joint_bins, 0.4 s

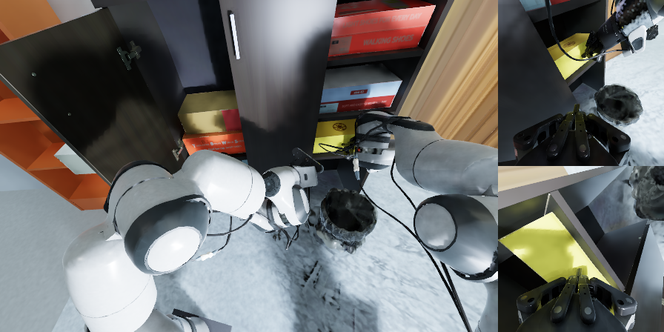R joints -5 38 17 -90 87 170 28, 835 -187 534, 72 39 -57, -69 44 -57, 0. L joints -12 22 -27 -127 -46 204 57, 626 -28 546, 70 -31 -64, -54 -82 -20, 0. Camera 48 2 1218, 64 25 -73, 24 -96 -12

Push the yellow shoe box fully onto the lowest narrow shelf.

115 106 133 97 167 121 89 115 128 128 128 128 128 128 128 114
